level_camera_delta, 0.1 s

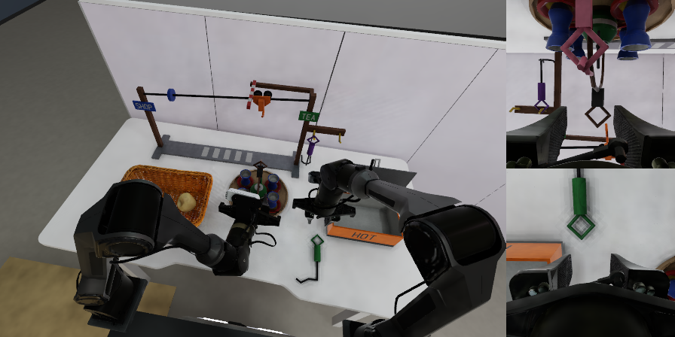R 210 664 338, 3 100 -2, -99 3 17, 42. L 26 612 383, 25 29 92, -97 2 26, 46. Camera 758, 2 78 62, 100 -3 0

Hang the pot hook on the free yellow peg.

R503507471491498503501 L503495518502492502501
